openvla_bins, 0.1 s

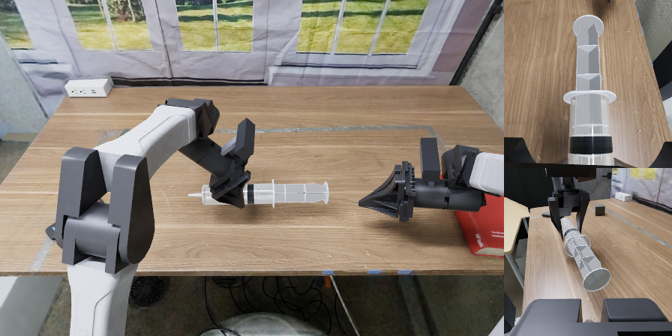R 241 77 661, -91 -4 41, 33 -66 68, 0. L -27 65 711, 71 54 46, -4 68 -73, 44. Camera 627, -1 -69 -72

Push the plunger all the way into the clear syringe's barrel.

127 128 128 129 126 127 0 128 130 127 128 130 130 0
